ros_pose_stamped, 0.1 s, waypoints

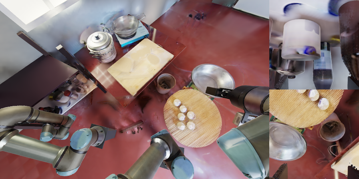R 374 -365 606, 50 -2 -87, 0 100 -2, 87. L 118 844 170, 66 65 -36, -70 71 0, 87. Camera 158 -78 1029, 34 17 -93, 22 -97 -10
right_pose: {position: {x: 0.3738, y: -0.3645, z: 0.6058}, orientation: {x: -0.002, y: 0.966, z: -0.010, w: 0.259}}
right_gripper: {position: 0.0873}
left_pose: {position: {x: 0.1176, y: 0.8437, z: 0.1698}, orientation: {x: -0.315, y: 0.763, z: 0.213, w: 0.522}}
left_gripper: {position: 0.0871}

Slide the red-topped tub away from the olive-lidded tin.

left_pose: {position: {x: 0.1927, y: 0.7850, z: 0.1495}, orientation: {x: -0.289, y: 0.795, z: 0.181, w: 0.501}}
